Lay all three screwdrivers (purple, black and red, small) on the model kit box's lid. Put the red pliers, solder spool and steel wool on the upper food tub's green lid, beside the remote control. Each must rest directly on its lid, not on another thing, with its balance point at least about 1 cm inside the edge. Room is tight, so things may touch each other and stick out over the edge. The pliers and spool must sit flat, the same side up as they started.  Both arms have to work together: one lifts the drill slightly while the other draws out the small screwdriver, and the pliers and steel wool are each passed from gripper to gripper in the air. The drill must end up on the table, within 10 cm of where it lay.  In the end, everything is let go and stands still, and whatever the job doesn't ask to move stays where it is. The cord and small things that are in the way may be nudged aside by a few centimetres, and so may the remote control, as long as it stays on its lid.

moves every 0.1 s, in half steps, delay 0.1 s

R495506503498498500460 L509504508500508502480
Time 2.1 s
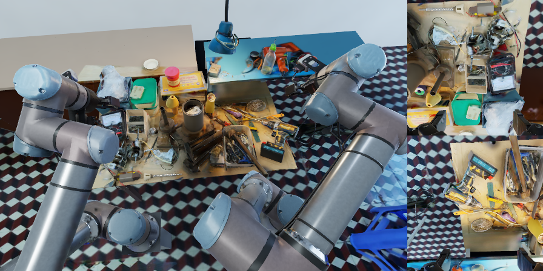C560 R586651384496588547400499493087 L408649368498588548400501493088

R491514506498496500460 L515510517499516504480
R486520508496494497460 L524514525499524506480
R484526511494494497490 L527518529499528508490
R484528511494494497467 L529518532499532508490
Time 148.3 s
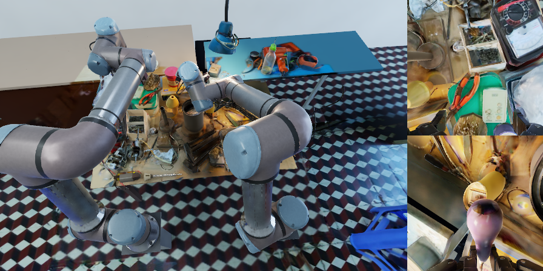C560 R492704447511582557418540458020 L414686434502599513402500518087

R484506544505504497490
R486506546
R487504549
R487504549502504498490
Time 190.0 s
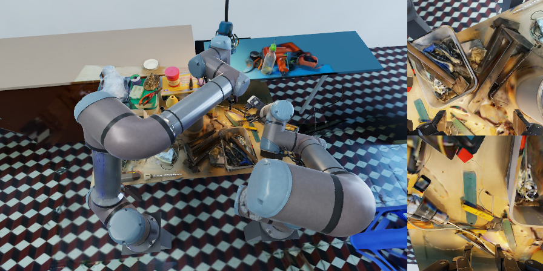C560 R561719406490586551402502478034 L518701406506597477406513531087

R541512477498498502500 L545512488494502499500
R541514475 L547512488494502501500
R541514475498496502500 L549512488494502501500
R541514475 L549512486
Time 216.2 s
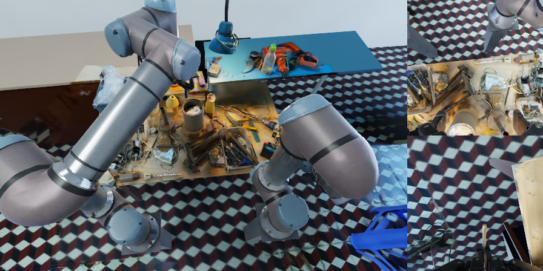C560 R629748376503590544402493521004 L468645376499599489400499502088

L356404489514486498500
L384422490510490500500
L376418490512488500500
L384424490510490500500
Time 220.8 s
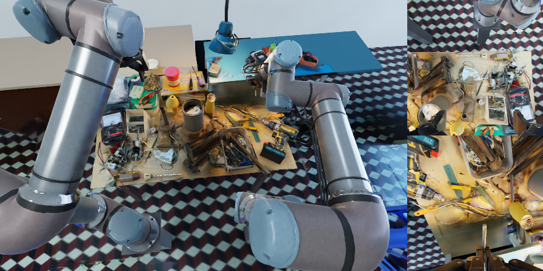C560 R552669411495589544401489510004 L436624373500600500400500491088

R461488515
R458490517
R456492519
R456492519500498500496
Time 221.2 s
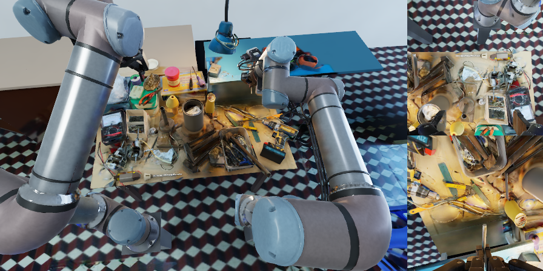C560 R547668413494590544401489509004 L436624373500600500400500491088

R467494516
R467496516
R465500516
R460502517502498502496
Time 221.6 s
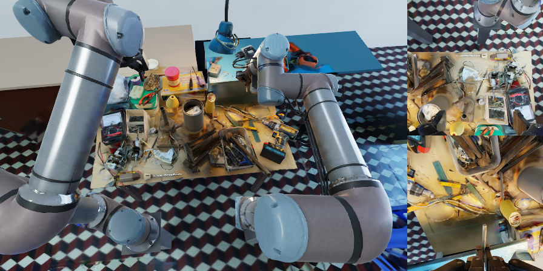C560 R543667415494590544401489508004 L436624373500600500400500491088

R458504519
R456506519
R462504518
R462508518
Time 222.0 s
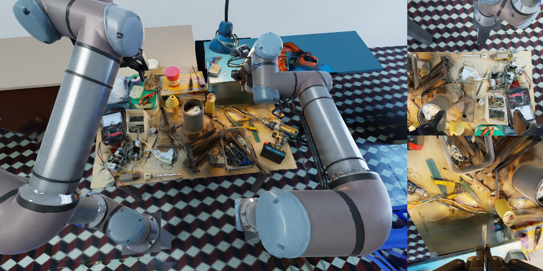C560 R538668417493589544401488507004 L436624373500600500400500491088

R462510518
R460512517500498500496
R458512519
R456514519
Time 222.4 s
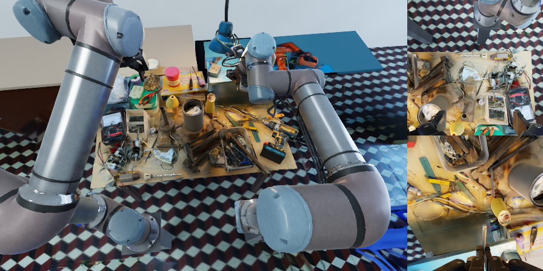C560 R534669418493589544401488507004 L436624373500600500400500491088

R456514519
R456514519
R456514519
R465512516
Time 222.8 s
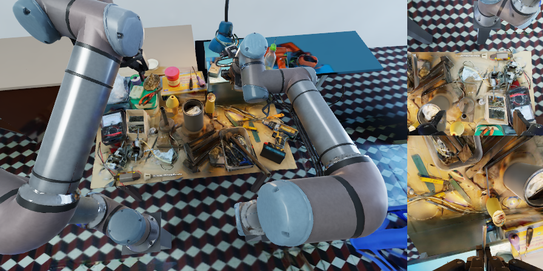C560 R528671421492590544401488506004 L436624373500600500400500491088

R465512516500498500496
R465512516
R462512518
R460514519
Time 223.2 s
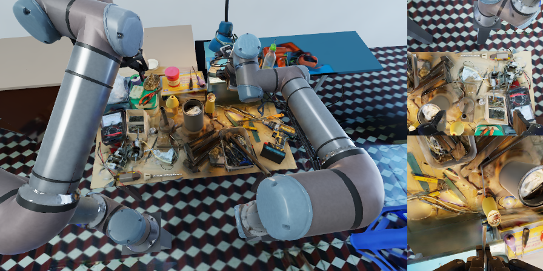C560 R523673422492590544401488506004 L436624373500600500400500491088

R458514519502498500496
R458516519
R458516519
R458516519
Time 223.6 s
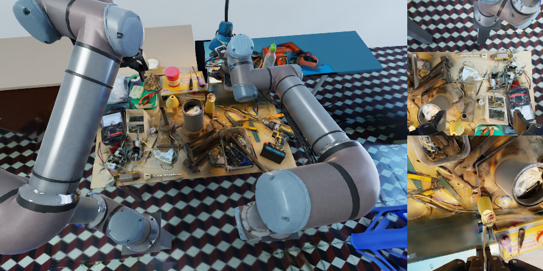C560 R518674424491590544401488505004 L436624373500600500400500491088

R465512516
R465512516500498502496
R464512518
R462512518
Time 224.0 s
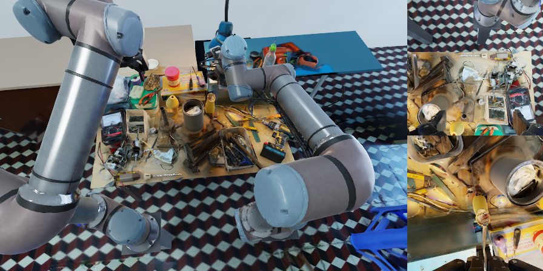C560 R514676426491589544401488504004 L436624373500600500400500491088

R458514519
R456514519
R456514519
R456516519502498500496
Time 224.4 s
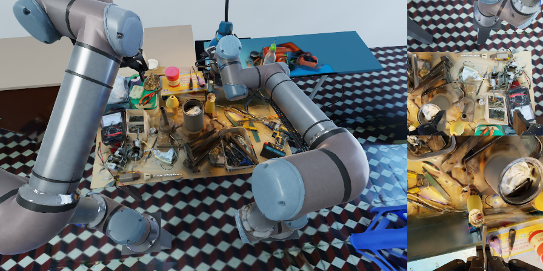C560 R509678428490590543401487504004 L436624373500600500400500491088

R456516519
R465512516
R465512516
R465512516
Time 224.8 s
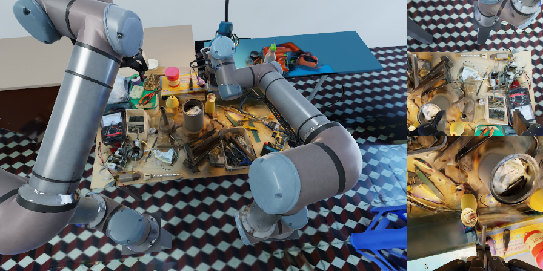C560 R504680430490589544401487503004 L436624373500600500400500491088

R462514518
R460516519
R458516519500498500496
R458516519
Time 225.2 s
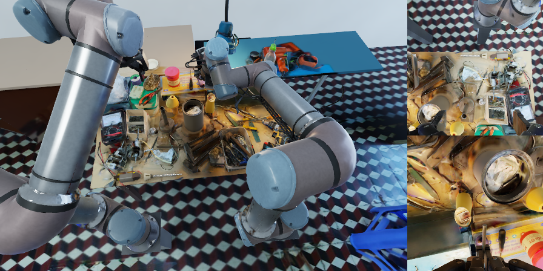C560 R499682432490589544401487503004 L436624373500600500400500491088

R458516519
R458516519
R465514516
R465514516
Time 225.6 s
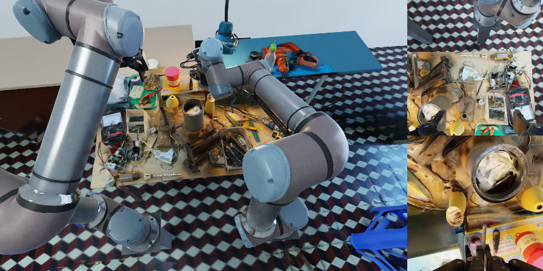C560 R494684434489589544401487502004 L436624373500600500400500491088

R465516516502498502496
R464520518
R462522518
R460522519
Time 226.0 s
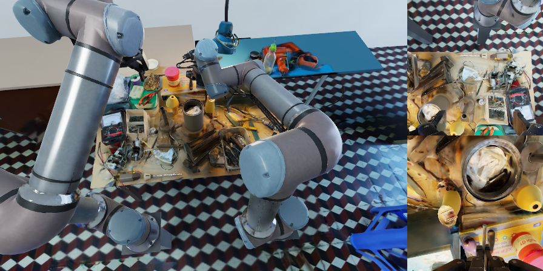C560 R490686436489589544401487501004 L436624373500600500400500491088

R460524519
R460524519
R462522518
R465524516
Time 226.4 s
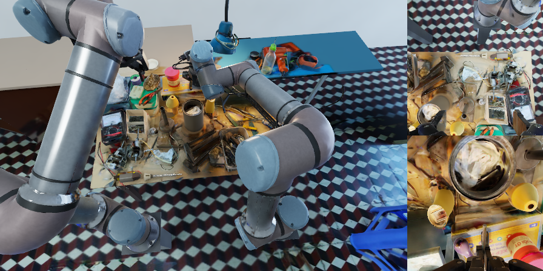C560 R485689438488589544401486501004 L436624373500600500400500491088

R465526516
R467528516
R467530516
R466530518
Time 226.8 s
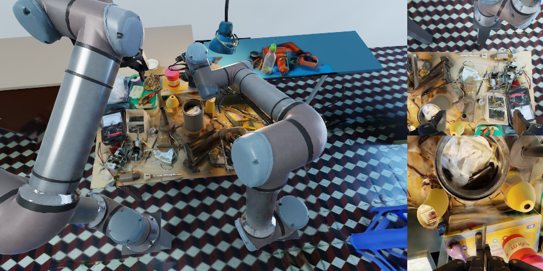C560 R481692440488589544401486501004 L436624373500600500400500491088

R466532518
R466532518
R471526515
R473528514
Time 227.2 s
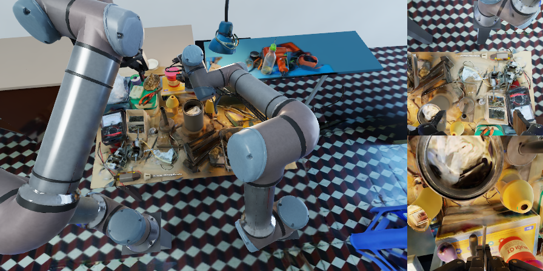C560 R477696442488589544401486501004 L436624373500600500400500491088

R473530514
R475534514
R473536514
R473538514
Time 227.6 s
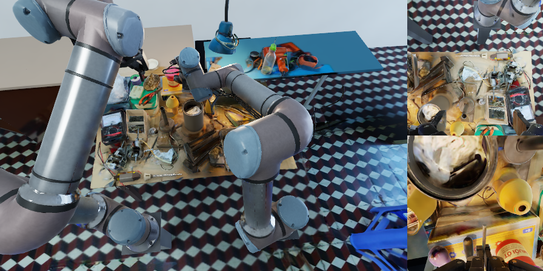C560 R474700443488589544401486501004 L436624373500600500400500491088

R480530511
R484530511
R486532510
R488534510
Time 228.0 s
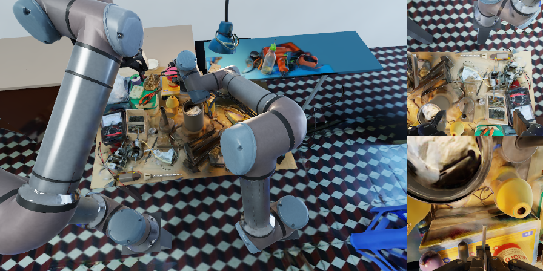C560 R471704445488589544401486501004 L436624373500600500400500491088

R488534508
R490534508
R493528507
R495526505
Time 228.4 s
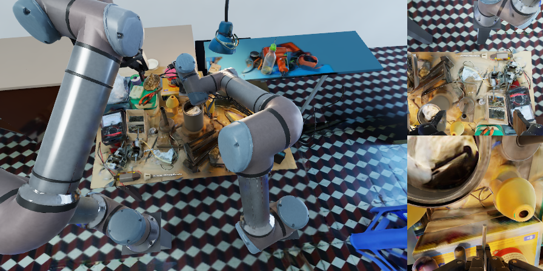C560 R470708446488589544401486501004 L436624373500600500400500491088

R497526504
R500526502
R500526502
R500524502
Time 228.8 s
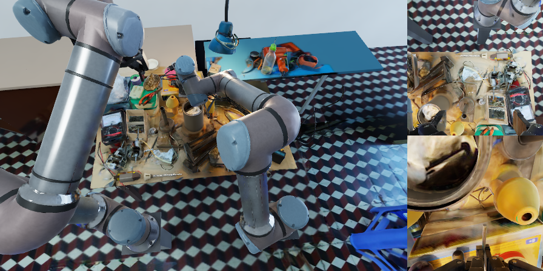C560 R469710446488589544401486501004 L436624373500600500400500491088

R500522502
R500520502
R500518500
R500518500
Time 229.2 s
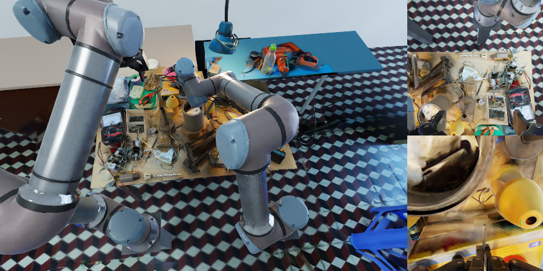C560 R469713447488589544401486501004 L436624373500600500400500491088

R502516500
R502514500
R502514500
R502512500
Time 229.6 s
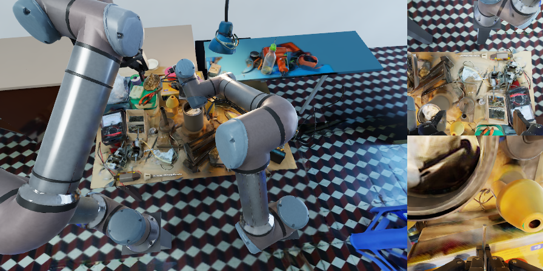C560 R469714447488589544401486501004 L436624373500600500400500491088

R502512502
R502512502
R502512502
R502510500
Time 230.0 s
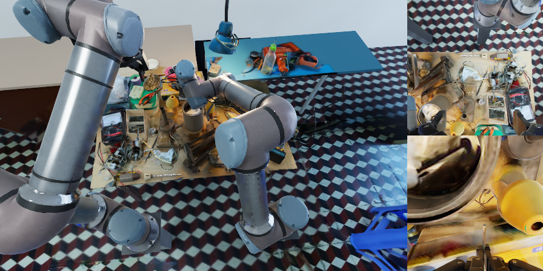C560 R469716447488589544401486501004 L436624373500600500400500491088

R502510500
R502510500
R502512500
R502512500
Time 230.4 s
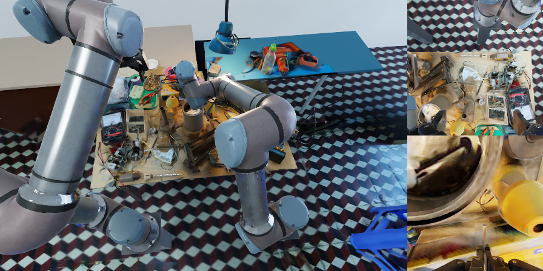C560 R469716447488589544401486501004 L436624373500600500400500491088

R502510500
R502508500
R502506500
R502504500
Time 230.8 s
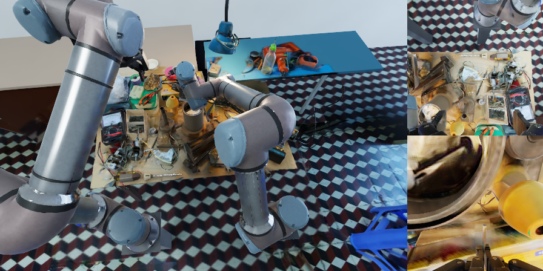C560 R469717447488589544401486501004 L436624373500600500400500491088

hold
hold
hold
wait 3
R498500500500498500526
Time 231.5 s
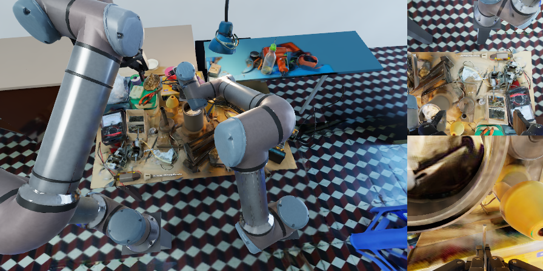C560 R469718447488589544401486501004 L436624373500600500400500491088

R498500500500498500526
R498500500500498500526
R498500500500500500526
R500500500500500500513
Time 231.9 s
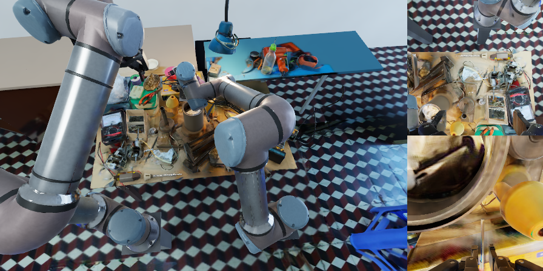C560 R469718447488589544401486500023 L436624373500600500400500491088

hold
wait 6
R504454487
R507406471
R519374436
